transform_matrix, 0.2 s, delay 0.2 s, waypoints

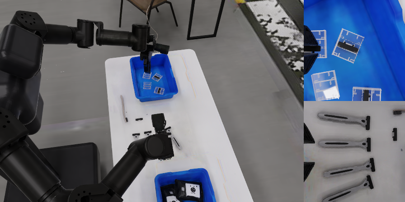R 479 -138 122, 0 38 -92, 100 1 1, 29. L 512 402 58, 4 -3 -100, -38 -92 2, 11. Camera 377 -625 1163, 9 59 -81, 99 -16 0
right matrix: -0.013 1.000 0.001 0.479 0.923 0.012 0.384 -0.138 0.384 0.006 -0.923 0.122; gripper: 0.029
left matrix: 0.924 -0.381 0.041 0.512 -0.379 -0.925 -0.034 0.402 0.051 0.016 -0.999 0.058; gripper: 0.011

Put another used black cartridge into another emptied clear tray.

right matrix: -0.011 1.000 0.001 0.479 0.924 0.010 0.383 -0.138 0.383 0.005 -0.924 0.123; gripper: 0.030
left matrix: 0.935 -0.354 0.033 0.510 -0.354 -0.935 -0.006 0.411 0.033 -0.006 -0.999 0.056; gripper: 0.000
